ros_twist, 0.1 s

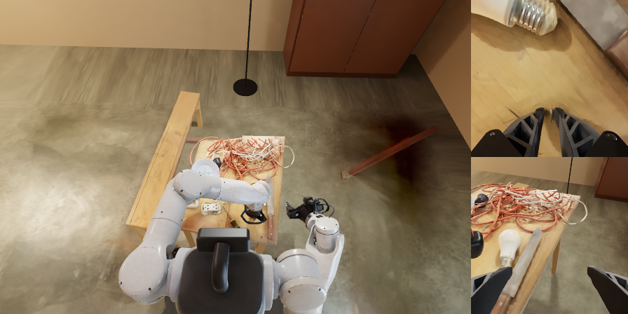R 351 -296 166, 77 22 -60, 29 -96 1, 82. L 339 -111 13, 0 0 -100, -73 -69 0, 12. Camera -114 -18 1222, 55 -1 -84, 1 -100 2

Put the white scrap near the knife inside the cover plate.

right_twist: {linear: {x: 0.000, y: 0.000, z: 0.000}, angular: {x: 0.00, y: 0.00, z: 0.00}}
right_gripper: {position: 0.082}
left_twist: {linear: {x: 0.001, y: -0.007, z: 0.005}, angular: {x: -0.01, y: -0.07, z: 0.01}}
left_gripper: {position: 0.000}
